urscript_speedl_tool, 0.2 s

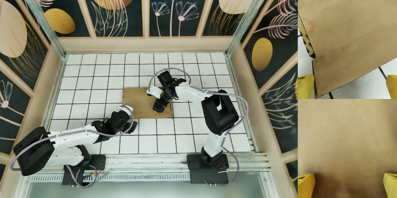R 53 899 481, -37 92 14, 34 0 94, 78. L -115 896 378, 29 73 62, 90 2 -44, 80. Camera 963, 0 87 49, 100 0 0

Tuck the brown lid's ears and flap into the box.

speedl(in_tool([0.034, 0.001, -0.081, -0.01, 0.02, 0.00]), a=5) # right
rq_move(42) # right
speedl(in_tool([-0.021, -0.055, -0.027, -0.25, -0.04, -0.27]), a=5) # left
rq_move(37) # left
